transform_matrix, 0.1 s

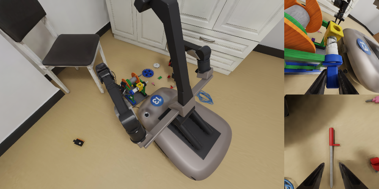R 119 -383 74, -15 7 -99, 96 -23 -16, 33. L 287 114 188, -46 -51 -72, -86 6 51, 22. Camera -182 429 1061, 38 -38 -85, -71 -71 0
right matrix: 0.243 0.959 -0.146 0.119 0.969 -0.235 0.072 -0.383 0.034 -0.159 -0.987 0.074; gripper: 0.033
left matrix: 0.216 -0.859 -0.465 0.287 -0.856 0.061 -0.513 0.114 0.469 0.509 -0.722 0.188; gripper: 0.022

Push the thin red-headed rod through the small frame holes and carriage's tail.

right matrix: 0.245 0.957 -0.156 0.114 0.969 -0.238 0.061 -0.387 0.021 -0.167 -0.986 0.068; gripper: 0.032
left matrix: 0.216 -0.859 -0.464 0.287 -0.856 0.061 -0.513 0.114 0.469 0.509 -0.722 0.188; gripper: 0.018
